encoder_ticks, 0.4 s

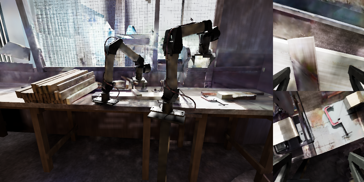R joints -40 86 101 -83 -17 -37, 273 -391 304, 47 0 -88, 1 -100 1, 90. L joints -34 98 65 -54 -13 -70, 280 91 77, 18 16 -97, 60 -80 -2, 89. Camera -741 -364 356, 88 40 -27, 42 -91 0
1594,3030,3199,1108,1851,1630,90,1662,3167,2791,1439,1896,1249,89

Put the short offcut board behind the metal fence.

1594,3030,3199,1108,1851,1630,90,1615,3094,2746,1406,1887,1165,90
